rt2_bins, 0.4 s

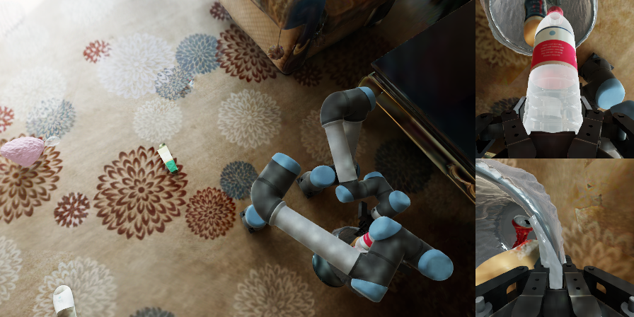R -311 -171 271, -26 42 -87, 47 -73 -49, 6. L -301 -151 517, 16 -26 -95, 84 54 0, 57. Camera -12 331 1455, 26 -15 -96, -50 -87 0

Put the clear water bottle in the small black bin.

0 128 128 128 128 128 128 254 116 152 75 128 128 128 203
